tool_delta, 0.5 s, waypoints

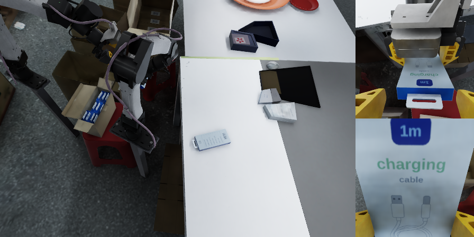R -137 745 637, -73 67 13, 18 0 98, 66. L -203 652 654, 70 70 -11, -17 1 -98, 66. Camera 865, 6 87 48, 100 -7 0

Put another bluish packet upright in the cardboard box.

R500500500500500500495 L479502516499494499495
